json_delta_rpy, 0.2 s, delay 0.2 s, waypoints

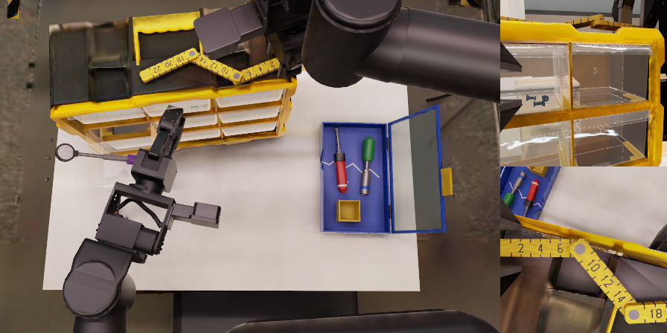R 454 -3 333, -1 4 -100, 93 37 0, 36. L 383 176 253, 95 -28 -14, -14 4 -99, 28. Camera 164 49 975, 18 0 -98, -1 -100 0

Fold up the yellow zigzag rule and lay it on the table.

{"right": {"position": {"x": 1.0, "y": -0.4, "z": -2.1}, "rotation": {"roll": 0.0, "pitch": 0.0, "yaw": -0.1}, "grip": 0.33}, "left": {"position": {"x": 0.1, "y": -0.4, "z": 1.3}, "rotation": {"roll": 0.2, "pitch": 0.1, "yaw": -0.6}, "grip": 0.27}}
